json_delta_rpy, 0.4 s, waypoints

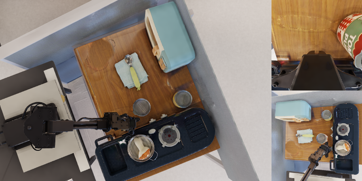R 285 -125 33, 1 -8 -100, 100 3 1, 10. Camera 329 -81 1008, 3 7 -100, 94 -35 1

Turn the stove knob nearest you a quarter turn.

{"arm": {"position": {"x": -3.8, "y": -5.8, "z": -2.2}, "rotation": {"roll": -0.6, "pitch": 0.0, "yaw": -0.5}, "grip": 0.17}}
